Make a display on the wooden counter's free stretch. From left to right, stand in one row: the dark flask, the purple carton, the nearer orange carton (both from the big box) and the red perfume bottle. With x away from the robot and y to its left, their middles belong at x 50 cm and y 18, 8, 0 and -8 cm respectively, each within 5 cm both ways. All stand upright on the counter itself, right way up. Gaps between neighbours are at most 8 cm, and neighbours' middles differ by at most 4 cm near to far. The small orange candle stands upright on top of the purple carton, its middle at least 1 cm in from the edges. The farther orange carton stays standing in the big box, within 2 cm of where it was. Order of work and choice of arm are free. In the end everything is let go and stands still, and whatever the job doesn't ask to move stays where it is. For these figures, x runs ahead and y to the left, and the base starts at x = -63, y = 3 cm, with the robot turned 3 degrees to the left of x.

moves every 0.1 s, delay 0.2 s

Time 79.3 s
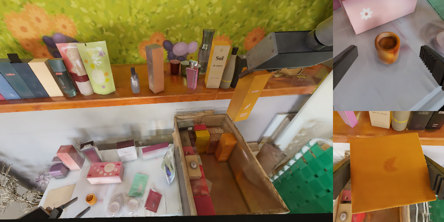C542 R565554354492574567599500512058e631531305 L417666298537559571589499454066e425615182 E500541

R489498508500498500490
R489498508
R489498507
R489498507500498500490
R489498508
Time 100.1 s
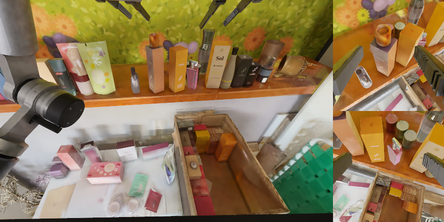C542 R535523370474574562592500538075e602514306 L483518372536559572589500455054e438539309 E500541

hold
hold
hold
hold
hold
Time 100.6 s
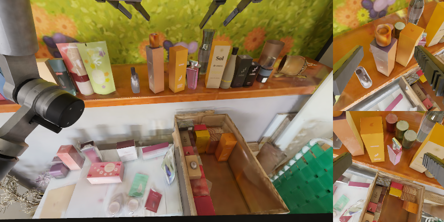C542 R535523370474574562592500538075e602514306 L483518372536559572589500455054e438539309 E500541

done
